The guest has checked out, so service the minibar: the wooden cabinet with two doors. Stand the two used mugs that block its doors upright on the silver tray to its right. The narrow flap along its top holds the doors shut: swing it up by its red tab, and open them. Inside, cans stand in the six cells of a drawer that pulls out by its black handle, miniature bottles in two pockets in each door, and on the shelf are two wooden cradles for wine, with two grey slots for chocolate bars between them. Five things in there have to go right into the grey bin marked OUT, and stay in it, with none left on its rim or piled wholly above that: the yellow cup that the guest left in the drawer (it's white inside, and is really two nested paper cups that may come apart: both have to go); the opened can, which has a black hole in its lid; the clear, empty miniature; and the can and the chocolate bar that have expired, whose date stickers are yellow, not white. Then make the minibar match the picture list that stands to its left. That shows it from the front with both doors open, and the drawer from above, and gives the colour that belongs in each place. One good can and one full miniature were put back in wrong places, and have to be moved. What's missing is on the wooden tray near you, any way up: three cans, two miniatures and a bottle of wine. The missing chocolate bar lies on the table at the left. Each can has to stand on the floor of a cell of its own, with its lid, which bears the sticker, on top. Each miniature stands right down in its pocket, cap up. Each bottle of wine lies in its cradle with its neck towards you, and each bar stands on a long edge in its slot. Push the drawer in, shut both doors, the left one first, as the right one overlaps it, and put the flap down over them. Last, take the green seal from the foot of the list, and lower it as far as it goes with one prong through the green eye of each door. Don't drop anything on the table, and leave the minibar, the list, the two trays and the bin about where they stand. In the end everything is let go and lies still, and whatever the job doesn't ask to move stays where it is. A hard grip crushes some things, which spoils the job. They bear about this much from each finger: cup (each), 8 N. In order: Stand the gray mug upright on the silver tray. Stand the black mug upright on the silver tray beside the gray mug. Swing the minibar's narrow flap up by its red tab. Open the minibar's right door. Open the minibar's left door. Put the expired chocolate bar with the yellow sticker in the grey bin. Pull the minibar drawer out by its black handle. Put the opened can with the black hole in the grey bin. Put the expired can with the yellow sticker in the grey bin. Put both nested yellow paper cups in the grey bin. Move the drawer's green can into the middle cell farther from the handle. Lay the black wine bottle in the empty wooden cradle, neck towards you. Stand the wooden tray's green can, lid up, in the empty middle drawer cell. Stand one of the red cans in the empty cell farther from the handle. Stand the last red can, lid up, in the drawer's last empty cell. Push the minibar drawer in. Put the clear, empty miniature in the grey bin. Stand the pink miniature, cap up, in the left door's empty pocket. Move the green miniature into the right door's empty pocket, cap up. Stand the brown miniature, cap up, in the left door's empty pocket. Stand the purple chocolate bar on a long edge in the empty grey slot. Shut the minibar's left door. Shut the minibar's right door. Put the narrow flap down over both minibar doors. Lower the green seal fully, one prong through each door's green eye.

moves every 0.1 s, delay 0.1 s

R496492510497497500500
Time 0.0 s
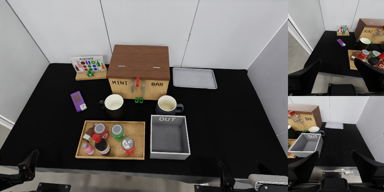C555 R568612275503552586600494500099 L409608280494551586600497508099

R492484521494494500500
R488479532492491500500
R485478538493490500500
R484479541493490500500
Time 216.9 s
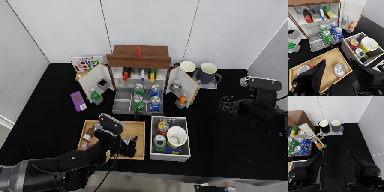C555 R574602321506569572599502490070 L485624301539567563587495451071

L497511485500504503500
L497509488500503502500
L497507491500503502500
L497506492500503502500
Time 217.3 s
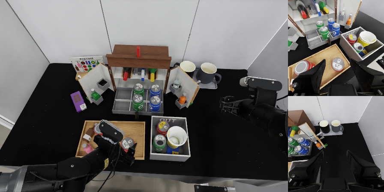C555 R574602321506569572599502490070 L484628297540569560585496448071

L498507492500503502500
L497507492500503502500
L497508492500502503500
L498507492500502502500
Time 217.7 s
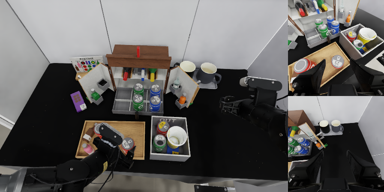C555 R574602321506569572599502490070 L484629295540570559584498446071

L498505494
L498504497
L498503498
L498502499
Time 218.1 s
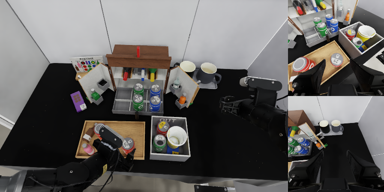C555 R574602321506569572599502490070 L484630294540571558583498445071

L498502499
L498502499
hold
hold
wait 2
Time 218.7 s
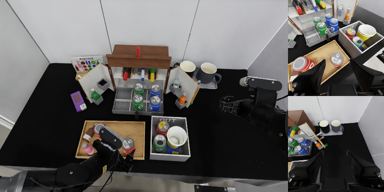C555 R574602321506569572599502490070 L483631293540571558583498444071

L502508503
L504516507
L505523510
L506526511500500501500
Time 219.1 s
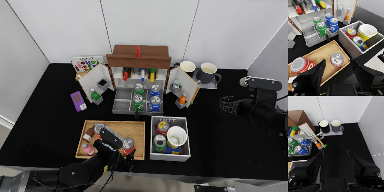C555 R574602321506569572599502490070 L484633294541570559583498444071

L505523510
L504520508
L502513506
L500508504
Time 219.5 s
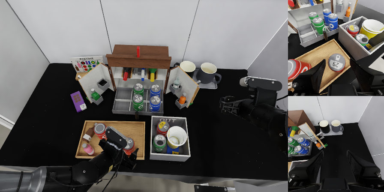C555 R574602321506569572599502490070 L486639297541570558582498443071

L499505502500499502495
L499505502500499502495
L498505502500499502491
L499504502500499501491
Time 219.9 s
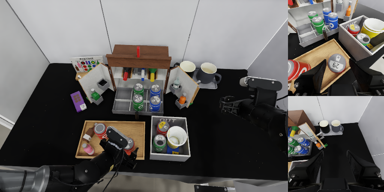C555 R574602321506569572599502490070 L486640297541570558582499443065

L499502502500499501491
L499501502500499501491
L499500501500500501491
L499500501500500500491
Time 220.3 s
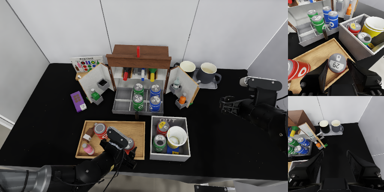C555 R574602321506569572599502490070 L486641297540570558583499444052

L500499500500500500491
L500499500500500500495
L500499500500500500495
L500491500500500500495
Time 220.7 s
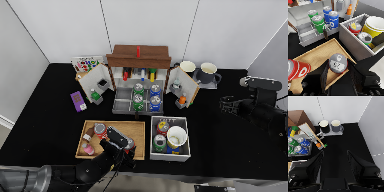C555 R574602321506569572599502490070 L486641297540571558583499444050

L500482500500500500506
L500476500
L501471501
L502476502501500497500
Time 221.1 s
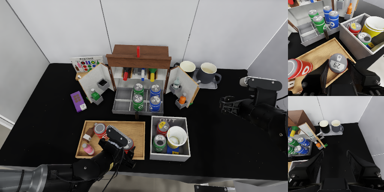C555 R574602321506569572599502490070 L485639297538572557583500444050

L503483501501500497500
L503489501501500497500
L504490502502500497500
L504489502502500497500
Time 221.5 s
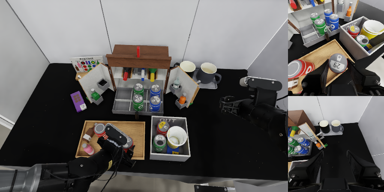C555 R574602321506569572599502490070 L485636297538573557583500444050

L504489502502500497500
L503491502
L503494501
L502497500
L501498500
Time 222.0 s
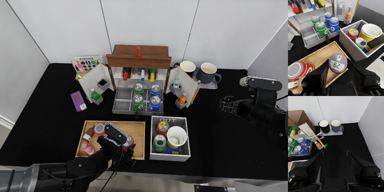C555 R574602321506569572599502490070 L485634298540571558583499444050

hold
hold
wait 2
L497494512501496500500
L495488524503493500500
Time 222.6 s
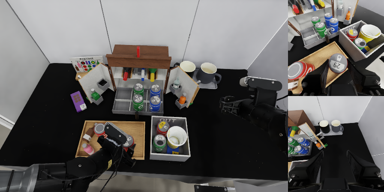C555 R574602321506569572599502490070 L486633298540570558583499444050

L492483535504490500500
L490483539505489500500
L491488533504491501500
L490490533503491502500
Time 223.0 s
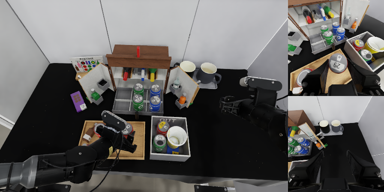C555 R574602321506569572599502490070 L484626308536566566588499453050

L490489535504491503500
L489487538504490502500
L491493527502493502500
L490495528501493502500
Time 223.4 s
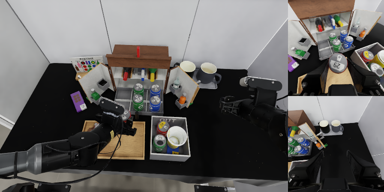C555 R574602321506569572599502490070 L482621320529562573593501463050

L489496532501491503500
L487495539501489502500
L489498528500492502500
L488502529499492501500
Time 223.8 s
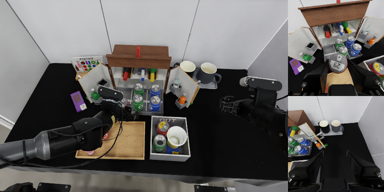C555 R574602321506569572599502490070 L479618330521560577596503472050

L488504532498491501500
L487505539498490501500
L490505528498493501500
L491507526498494500500
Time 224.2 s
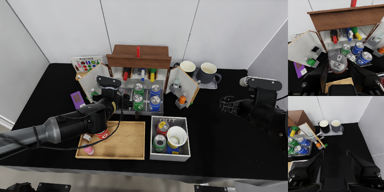C555 R574602321506569572599502490070 L475617341513560579598503482050

L493508526498495499500
L495508525498495499500
L496507523498496498500
L497506519498497498500
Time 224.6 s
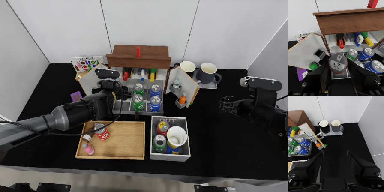C555 R574602321506569572599502490070 L472618350506561579599503490050

L499506516
L501506511
L503505510499501498500
L504505509
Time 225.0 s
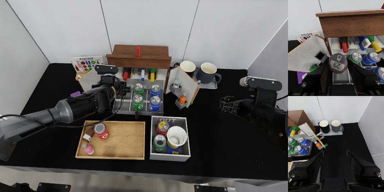C555 R574602321506569572599502490070 L471618355504562579600502494050

L504504510500501498500
L503504510500500498500
L503504510
L503504509
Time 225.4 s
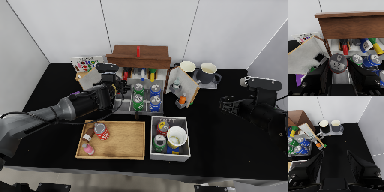C555 R574602321506569572599502490070 L471619357504561579600501495050

L503503506
L504504504
L504504502
L505504502
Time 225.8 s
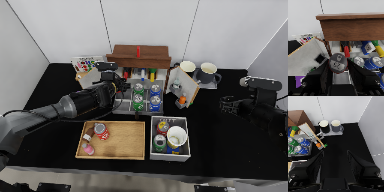C555 R574602321506569572599502490070 L470619359503561579600501496050

L504504502
L504504502
L504503501
L502502500
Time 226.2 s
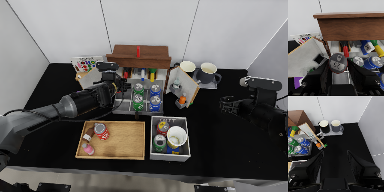C555 R574602321506569572599502490070 L471619359504561579600500495050

hold
hold
hold
hold
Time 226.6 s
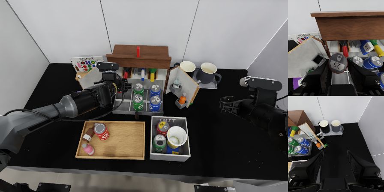C555 R574602321506569572599502490070 L471620359505561579600500494050

L500507500
L500514500
L500521501
L499525502
L501525503
L503523504
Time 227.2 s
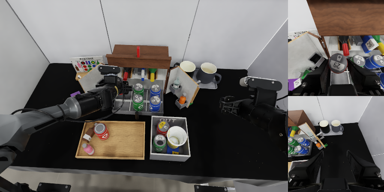C555 R574602321506569572599502490070 L472625360506561579600499494050

L504522506
L503520506
L501515504
L501511504498499500500
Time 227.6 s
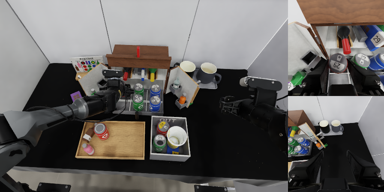C555 R574602321506569572599502490070 L473632362505562578600499494050

L502508505497499500500
L503508505496499500500
L502507503497500500500
L501507503495500500500
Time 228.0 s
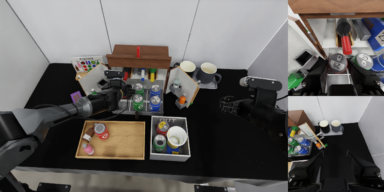C555 R574602321506569572599502490070 L474635363505564576600499494050

L500507503494500500500
L500508503492500501500
L500506501494500501500
L499504500497499501500
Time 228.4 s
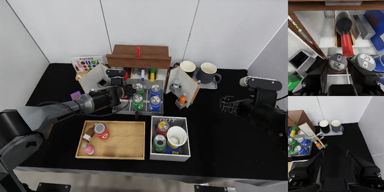C555 R574602321506569572599502490070 L475637364506568573600498494050

L497502499
L497501500
L497500500
L497500499
L498499499
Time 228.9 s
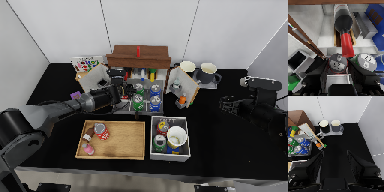C555 R574602321506569572599502490070 L475638364506570571600498493050

hold
hold
hold
hold
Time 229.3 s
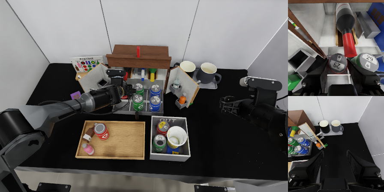C555 R574602321506569572599502490070 L475638364505571571600499495050

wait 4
R493498512504497497500 L500500500500501500514
R485496525508493494500
R476494533512490493500 L500500500500500500516
R471494535513488493500 L498502500499500500509
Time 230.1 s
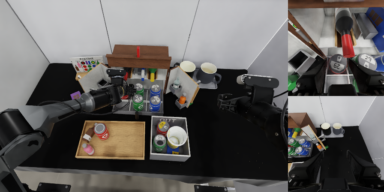C555 R572600325505565576600499494070 L475637364505570571600499494065

R472497530511489495500 L498502499499500500505
R468498526510488496500 L499493495
R464498523510487496500 L498484492
R463499521509487496500 L499480489
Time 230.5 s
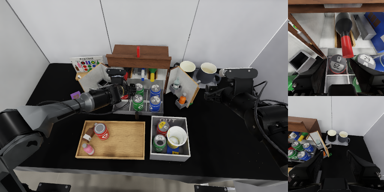C555 R563599336499556583600493506070 L475636364506570571600498494071

R460500518509486497500 L496480484498500500500
R458502516509485498500 L493481481497501499500
R456502514508485499500 L491482479495502499500
R454504510507485499500 L486486480495502500500
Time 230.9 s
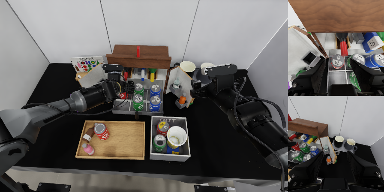C555 R551598343488548587597488520070 L474627360507570571600497493071

R453505507507484499500 L483489483495501500500
R452506505506484500500 L479489485496501499500
R466505502504489500500 L484495490497500499500
R465506499504489500500 L483491491498500499500
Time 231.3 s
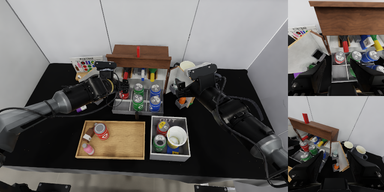C555 R537599347474542587593486534070 L470620356509571569600496491071

R461508497504487500500 L480487492499500498500
R454510497504485500500 L477482491500501498500
R465509496503488500500 L481487493
R465510494502488501500 L481487493501500499500
